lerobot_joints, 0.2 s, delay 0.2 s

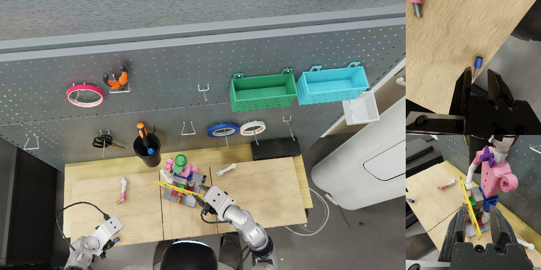R joints -27 -19 8 -49 36 80 15, 255 12 298, 50 76 -42, 83 -56 -2, 29. L joints 43 70 11 -11 -12 13 -43, 99 305 106, 20 -20 -96, -80 -60 -4, 24. Camera 75 -10 1257, 36 2 -93, 8 -100 1
{"right_j1.pos": -27.2, "right_j2.pos": -18.7, "right_j3.pos": 8.1, "right_j4.pos": -49.5, "right_j5.pos": 36.3, "right_j6.pos": 79.8, "right_j7.pos": 15.2, "right_grip.pos": 35, "left_j1.pos": 42.7, "left_j2.pos": 70.1, "left_j3.pos": 11.3, "left_j4.pos": -10.8, "left_j5.pos": -12.1, "left_j6.pos": 13.3, "left_j7.pos": -42.9, "left_grip.pos": 29}

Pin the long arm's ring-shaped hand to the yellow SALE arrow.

{"right_j1.pos": -27.2, "right_j2.pos": -18.7, "right_j3.pos": 8.1, "right_j4.pos": -49.5, "right_j5.pos": 36.3, "right_j6.pos": 79.8, "right_j7.pos": 15.2, "right_grip.pos": 35, "left_j1.pos": 39.5, "left_j2.pos": 72.9, "left_j3.pos": 5.7, "left_j4.pos": -7.1, "left_j5.pos": -8.0, "left_j6.pos": 16.1, "left_j7.pos": -44.1, "left_grip.pos": 30}
